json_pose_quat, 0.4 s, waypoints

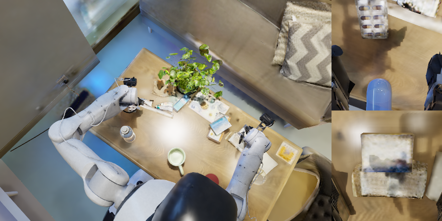R 592 -187 117, 43 -7 -90, -16 -99 0, 120. L 360 466 121, 14 8 -99, 51 -86 0, 93. Camera 146 95 1377, 21 15 -97, 56 -83 0
{"right": {"position": [0.592, -0.187, 0.117], "rotation": [0.019, 0.972, -0.076, 0.222], "gripper": 0.120}, "left": {"position": [0.360, 0.466, 0.121], "rotation": [0.020, -0.961, -0.264, -0.080], "gripper": 0.093}}

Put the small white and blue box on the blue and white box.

{"right": {"position": [0.599, -0.180, 0.096], "rotation": [0.019, 0.974, -0.084, 0.208]}, "left": {"position": [0.352, 0.495, 0.092], "rotation": [0.023, -0.953, -0.293, -0.076]}}
